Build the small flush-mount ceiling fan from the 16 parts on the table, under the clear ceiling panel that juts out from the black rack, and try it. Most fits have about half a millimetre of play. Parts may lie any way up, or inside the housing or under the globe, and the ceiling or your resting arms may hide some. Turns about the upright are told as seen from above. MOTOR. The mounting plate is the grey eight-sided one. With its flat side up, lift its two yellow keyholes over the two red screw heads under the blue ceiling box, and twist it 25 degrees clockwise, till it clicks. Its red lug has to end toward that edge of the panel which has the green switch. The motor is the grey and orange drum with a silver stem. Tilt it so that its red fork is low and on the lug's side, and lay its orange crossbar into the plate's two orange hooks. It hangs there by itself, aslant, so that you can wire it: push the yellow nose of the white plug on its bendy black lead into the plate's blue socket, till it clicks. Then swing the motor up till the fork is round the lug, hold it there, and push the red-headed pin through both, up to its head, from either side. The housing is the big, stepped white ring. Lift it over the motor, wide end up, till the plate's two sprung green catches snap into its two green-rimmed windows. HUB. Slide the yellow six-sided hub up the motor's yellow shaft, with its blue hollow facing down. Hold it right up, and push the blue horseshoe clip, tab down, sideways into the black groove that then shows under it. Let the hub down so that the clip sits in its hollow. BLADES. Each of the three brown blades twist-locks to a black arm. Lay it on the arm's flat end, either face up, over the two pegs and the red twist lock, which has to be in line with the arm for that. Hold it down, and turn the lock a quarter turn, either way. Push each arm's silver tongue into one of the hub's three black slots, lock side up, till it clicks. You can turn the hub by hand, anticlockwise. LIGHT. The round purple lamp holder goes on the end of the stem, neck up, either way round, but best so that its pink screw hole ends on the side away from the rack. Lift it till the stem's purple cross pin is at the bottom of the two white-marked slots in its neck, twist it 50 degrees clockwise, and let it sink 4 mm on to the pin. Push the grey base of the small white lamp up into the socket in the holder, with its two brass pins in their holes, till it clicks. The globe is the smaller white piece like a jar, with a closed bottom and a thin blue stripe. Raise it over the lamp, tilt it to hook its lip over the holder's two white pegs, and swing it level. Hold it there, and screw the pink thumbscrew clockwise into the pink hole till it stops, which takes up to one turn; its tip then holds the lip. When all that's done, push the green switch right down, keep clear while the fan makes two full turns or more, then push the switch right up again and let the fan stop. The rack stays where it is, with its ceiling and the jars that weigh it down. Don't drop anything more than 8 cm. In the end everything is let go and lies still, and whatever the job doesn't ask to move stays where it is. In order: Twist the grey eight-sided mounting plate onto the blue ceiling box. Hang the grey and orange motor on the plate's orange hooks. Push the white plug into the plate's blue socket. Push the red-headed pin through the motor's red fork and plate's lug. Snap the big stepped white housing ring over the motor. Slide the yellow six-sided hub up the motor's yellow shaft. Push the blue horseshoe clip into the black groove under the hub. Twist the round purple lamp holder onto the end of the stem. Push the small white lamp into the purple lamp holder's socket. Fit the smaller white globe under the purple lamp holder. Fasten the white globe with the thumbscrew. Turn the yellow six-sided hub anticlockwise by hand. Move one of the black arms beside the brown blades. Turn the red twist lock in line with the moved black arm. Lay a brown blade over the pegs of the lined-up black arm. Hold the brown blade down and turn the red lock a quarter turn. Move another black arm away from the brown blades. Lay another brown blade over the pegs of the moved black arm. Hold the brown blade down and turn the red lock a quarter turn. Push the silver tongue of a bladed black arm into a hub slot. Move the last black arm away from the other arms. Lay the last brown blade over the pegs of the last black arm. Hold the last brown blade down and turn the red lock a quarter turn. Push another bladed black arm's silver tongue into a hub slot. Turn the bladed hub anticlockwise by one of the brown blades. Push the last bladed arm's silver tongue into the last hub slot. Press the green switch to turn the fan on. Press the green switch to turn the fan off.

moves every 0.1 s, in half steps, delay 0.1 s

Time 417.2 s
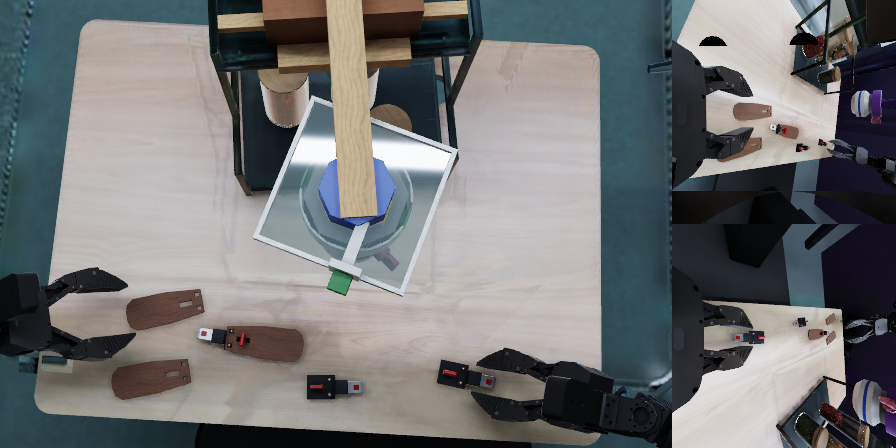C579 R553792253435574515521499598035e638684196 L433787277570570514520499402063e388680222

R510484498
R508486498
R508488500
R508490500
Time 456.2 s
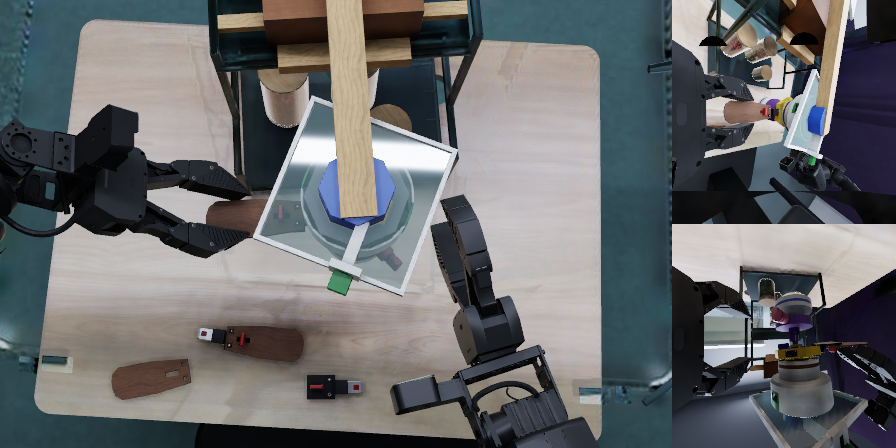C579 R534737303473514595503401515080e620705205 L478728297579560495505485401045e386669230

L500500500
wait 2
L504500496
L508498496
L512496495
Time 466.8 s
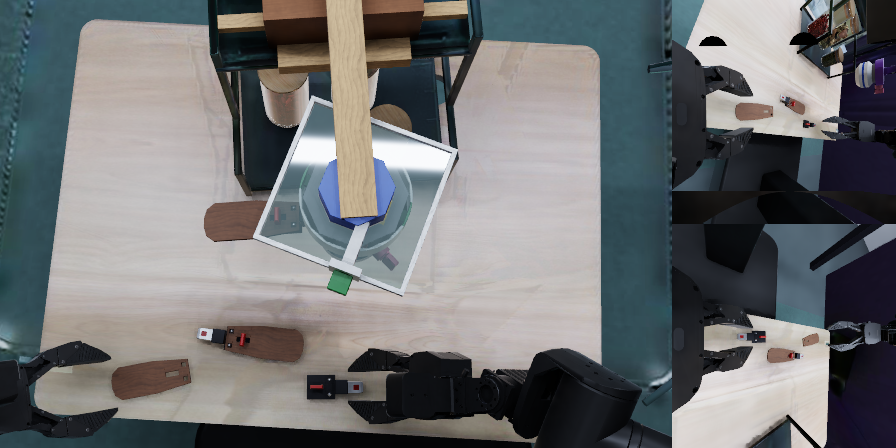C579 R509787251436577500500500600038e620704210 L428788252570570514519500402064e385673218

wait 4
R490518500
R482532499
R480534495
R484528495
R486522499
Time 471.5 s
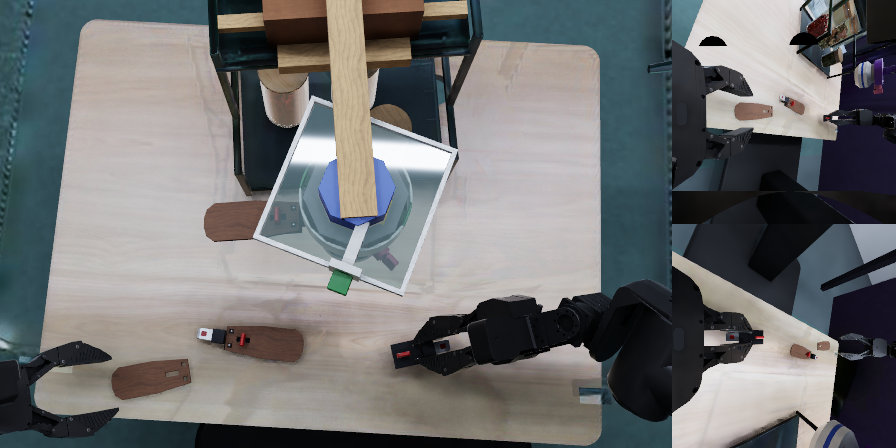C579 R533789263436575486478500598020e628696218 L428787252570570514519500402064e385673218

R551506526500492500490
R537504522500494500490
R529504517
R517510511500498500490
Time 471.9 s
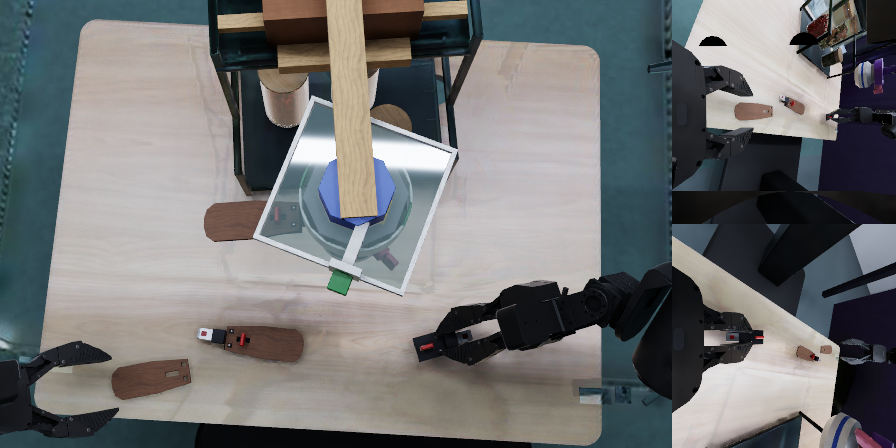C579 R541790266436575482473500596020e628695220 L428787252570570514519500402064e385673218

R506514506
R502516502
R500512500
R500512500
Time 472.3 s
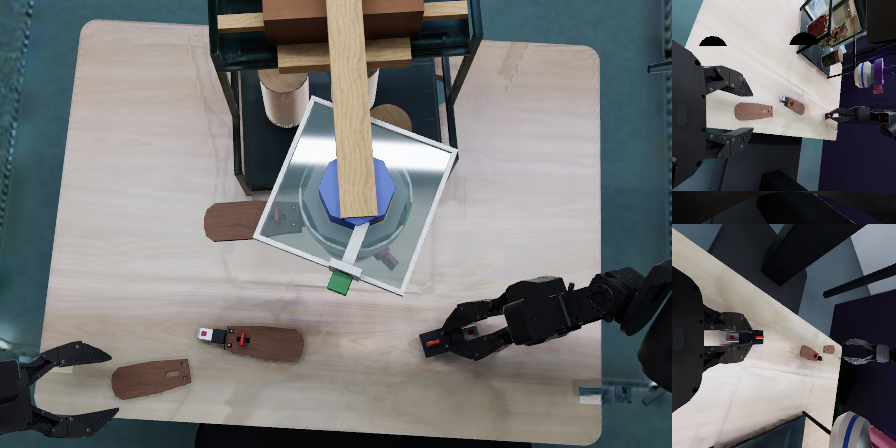C579 R543793267437575482472500596020e627695220 L428787252570570514519500402064e385673218

R498510500
R498510500
R500510502500498500490
R498508502
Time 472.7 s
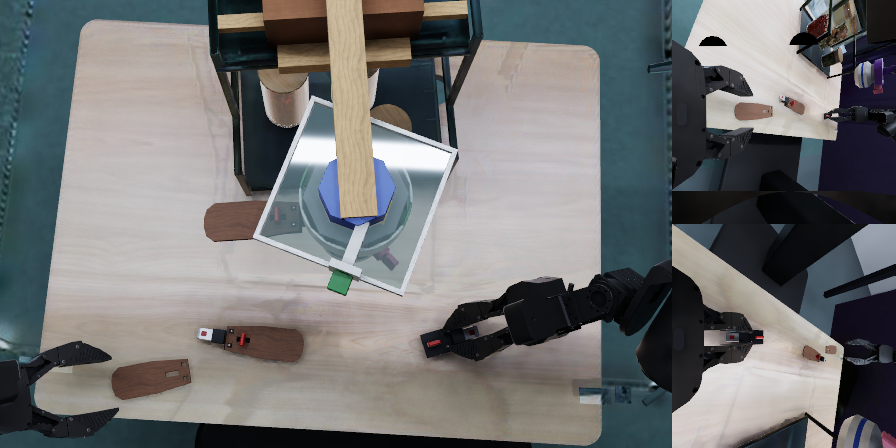C579 R544795267437575482472500596020e626696221 L428787252570570514519500402064e385673218

R498504500
hold
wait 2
R498506500
R498510500
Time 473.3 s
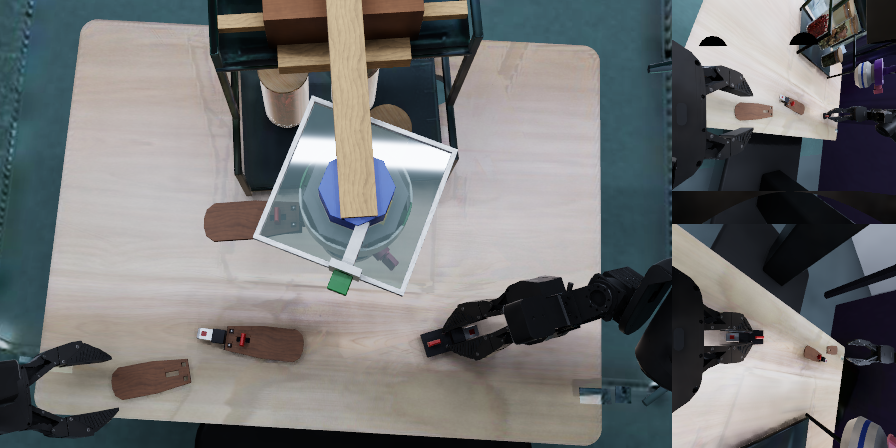C579 R544796268437575481472500596020e626697221 L428787252570570514519500402064e385673218

R498514500
R498514500
R498508500
R500500500
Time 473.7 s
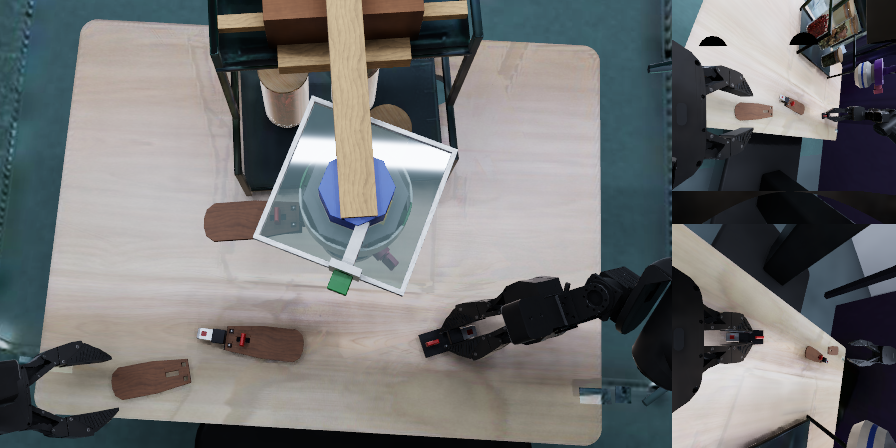C579 R543798268436575481471500596020e624698222 L428787252570570514519500402064e385673218

R500500500
hold
hold
hold
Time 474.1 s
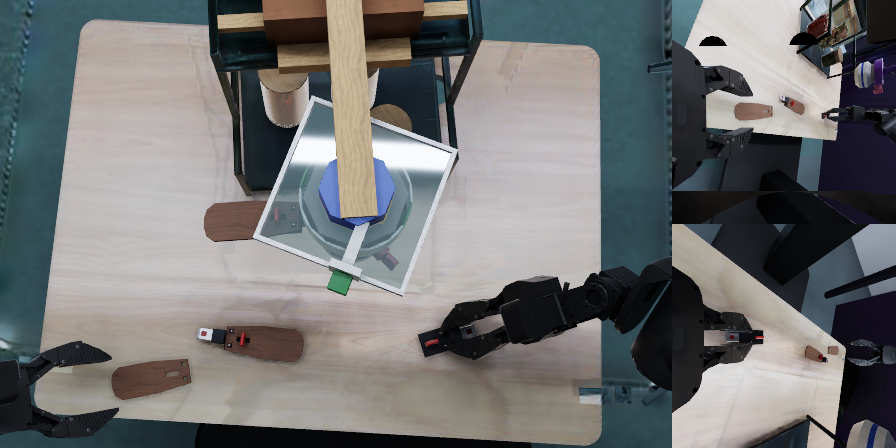C579 R543798268437575481471500596020e624698222 L428787252570570514519500402064e385673218

R500500500500500500514
hold
R500500500500500500512
R500498500500500500505
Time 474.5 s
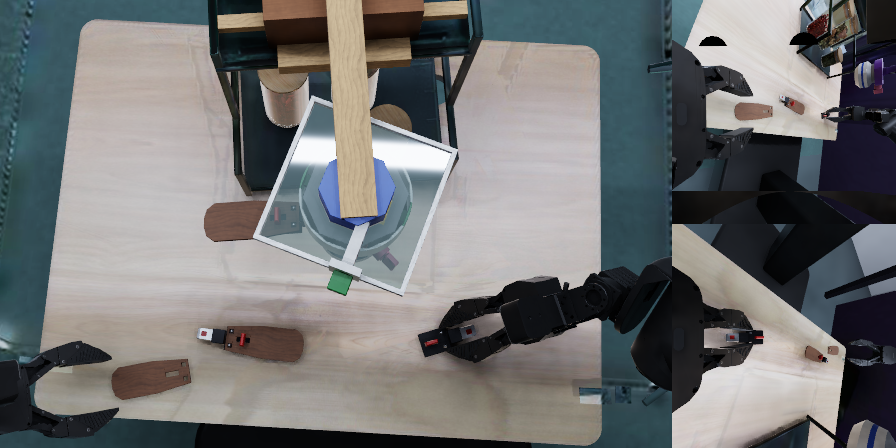C579 R543798268437575481471500596029e624698222 L428787252570570514519500402064e385673218

R510482504500500500505
R518470505
R520472509
R514476507
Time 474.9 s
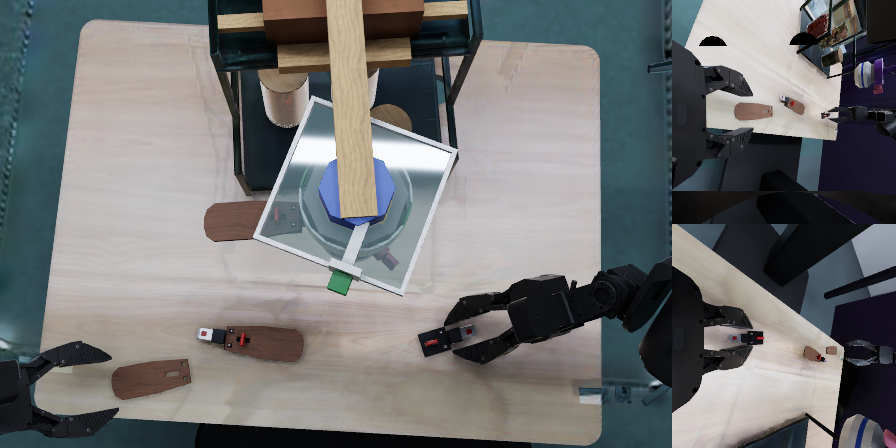C579 R545794268437575481471500596035e626696221 L428787252570570514519500402064e385673218

R512478505
R512480505
R510484506
R508486504
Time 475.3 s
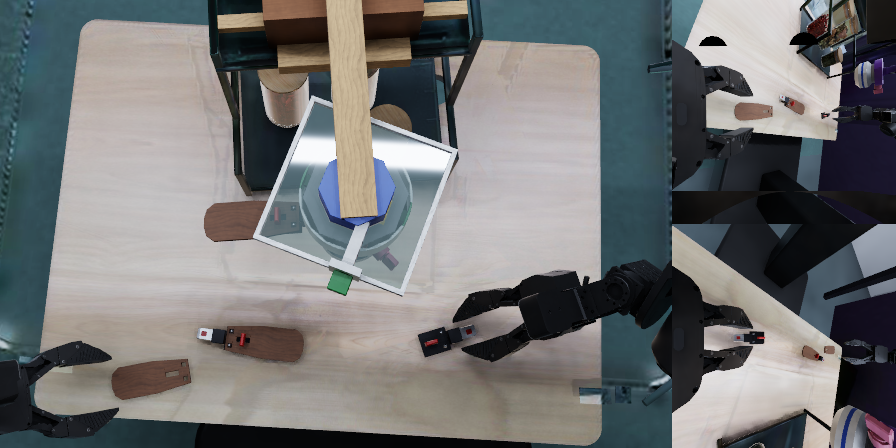C579 R547791269437575481471500596035e629693221 L428787252570570514519500402064e385673218

R506488504
R508488504
R506488504
R506490506
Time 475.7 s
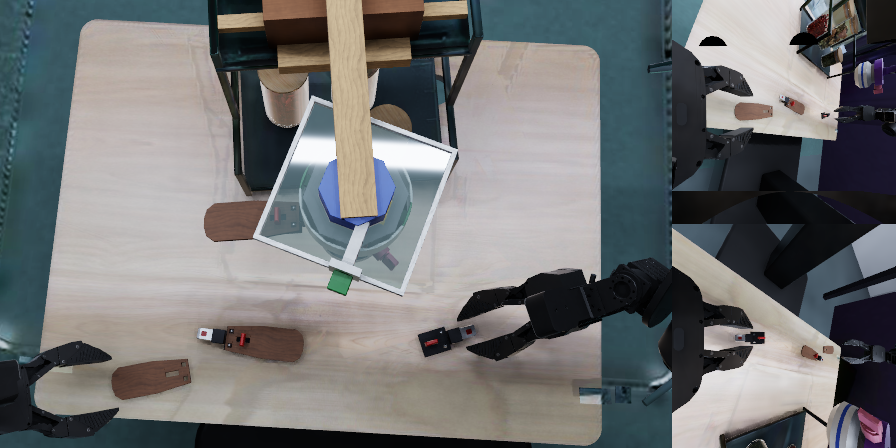C579 R549789269437575481471500596035e630692220 L428787252570570514519500402064e385673218

R504492504
R504494504
R502496502
hold
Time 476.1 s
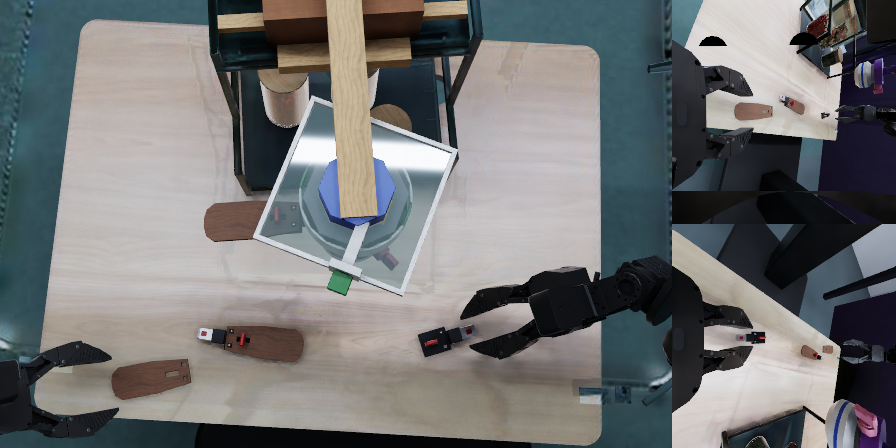C579 R549788269437575481471500596035e631691220 L428787252570570514519500402064e385674218

hold
L514514503
L524524505
L522520507
L514516509502500498495
L512516509502500500495
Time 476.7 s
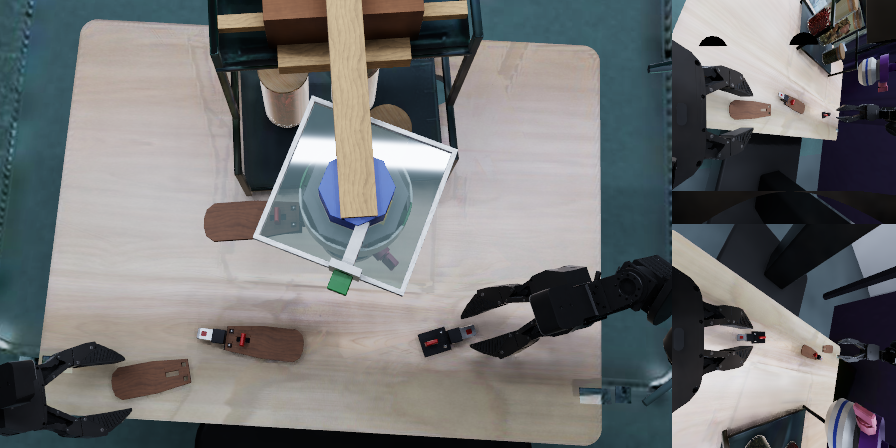C579 R549787270437575481471500596035e631691220 L432791252571570513518500402064e386676218

L514516507
L510512510
L508508508
L502508508
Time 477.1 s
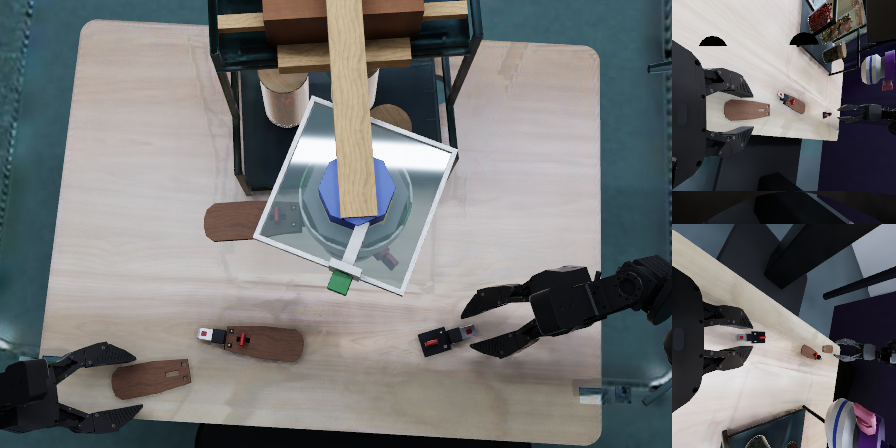C579 R549787270437575481471500596035e631691220 L435794252571569513518500402060e387679218

L500512506
L502512506
L500510506
L500510506
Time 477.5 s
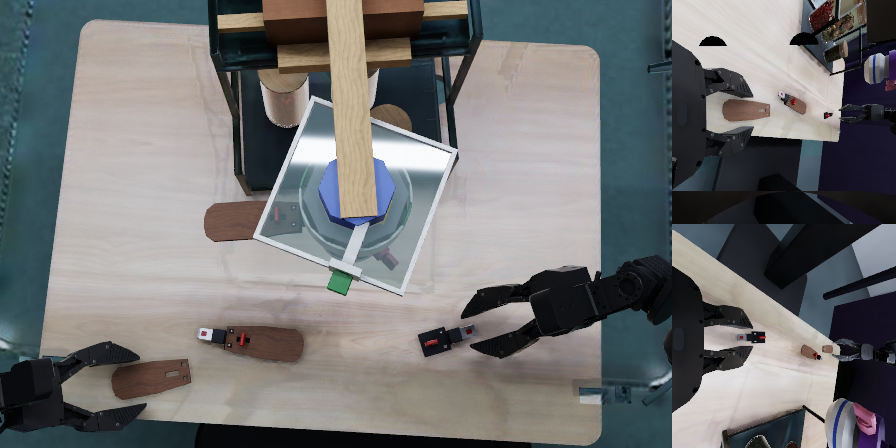C579 R549787270437575481471500596035e631691220 L436796253571569513518500402060e388681218

L500508504
L500504504
L498500504
L498500504
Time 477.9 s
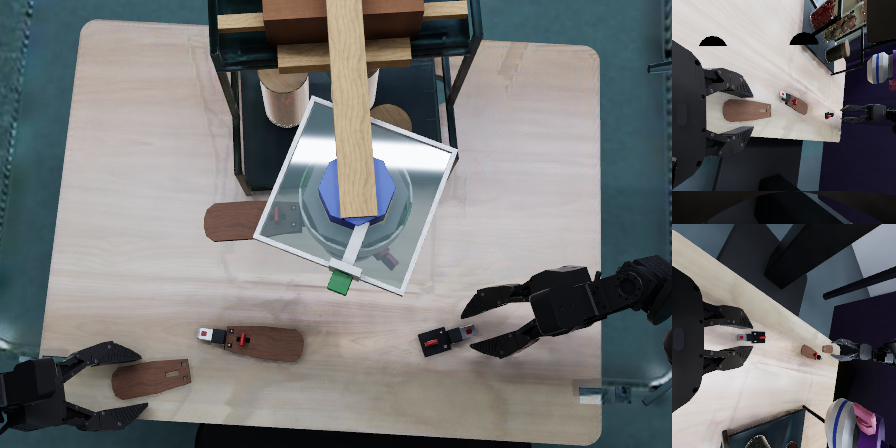C579 R549787270437575481471500596035e631691220 L436797253571569513519500402060e388682218

L498500504
L498500504
L500500504
L500498504
L500498504
L500500504
L498500504
L496500504
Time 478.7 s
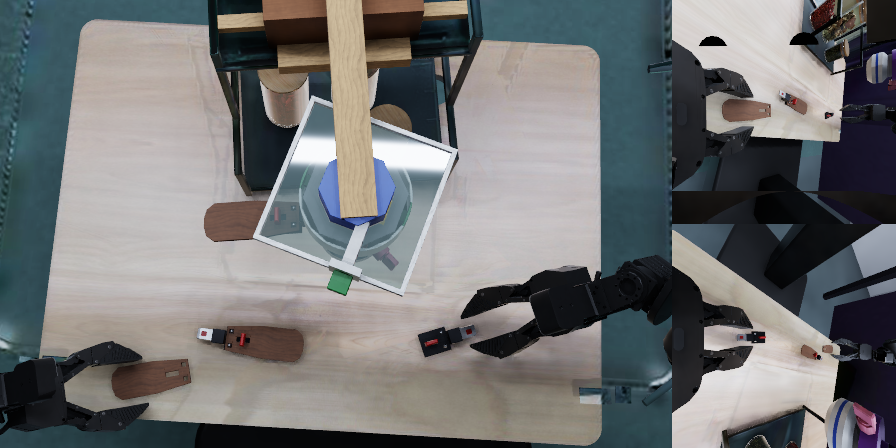C579 R549787270437575481471500596035e631691220 L436797253571569513518500402060e389682218

L496500506
L496500506
L498500504
L498500504
L498500504
L498500504
L498500504
L498500504
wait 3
L500504500
L500508500
L502510500
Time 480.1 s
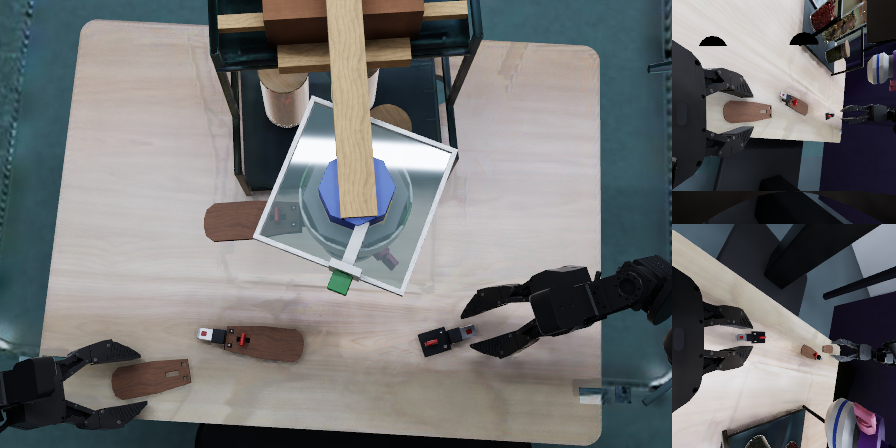C579 R549787270437575481471500596035e631691220 L436797254570570514519501402060e389683219

L500510500
L500500500
hold
L500498500
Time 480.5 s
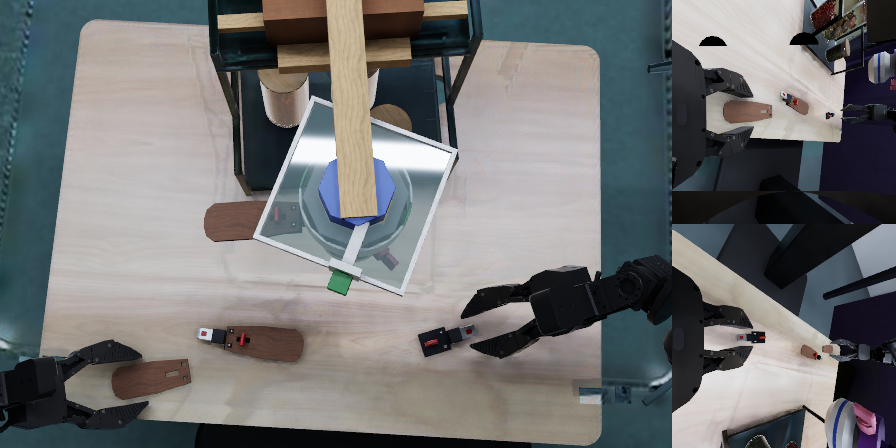C579 R549787270437575481471500596035e631691220 L436798254571569514518501402060e389684219

hold
hold
hold
L498498498500500500491
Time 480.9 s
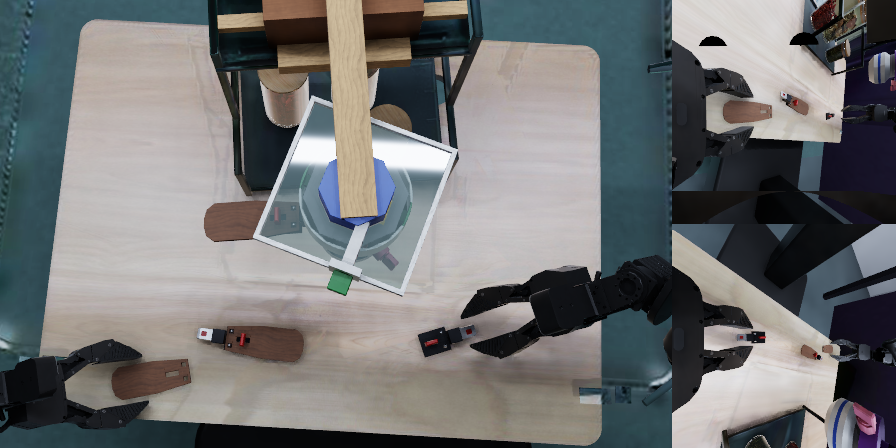C579 R549787270437575481471500596035e631691220 L436798254571569514518501402060e389684219

L496496498500500498491
L498496498500500498483
L498500498500500500487
L502500498500500500482
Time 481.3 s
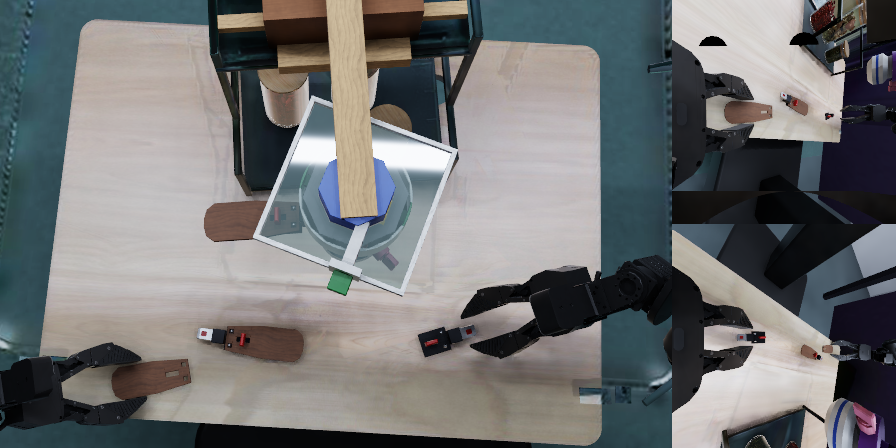C579 R549787270437575481471500596035e631691220 L435797254571569514518501402047e389684219

L502500498500500500487
L500500498498500500487
L500500498498500500487
hold
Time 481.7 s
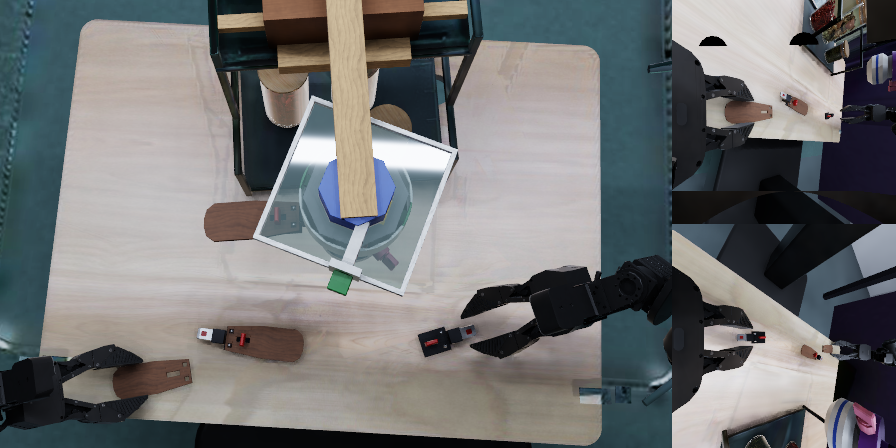C579 R549787270437575481471500596035e631691220 L435797254571569514518500402045e389683219

hold
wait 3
R496490494506500490500 L498472500
R494478490509500480500 L498446500
R483474485509498478500 L526444495504500502490
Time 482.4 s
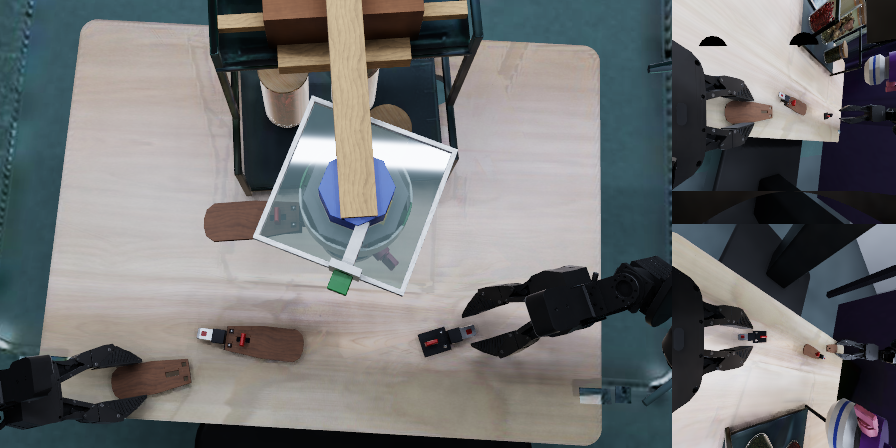C579 R550786270441579483472499596035e632690220 L435794254571569513518500402045e388680218

R481480487507498478500 L558456487506502502490
R482484491505498486500 L561466485506504498490
R476494495505498488500 L560480491
R476506497503500484500 L568490493502500500490
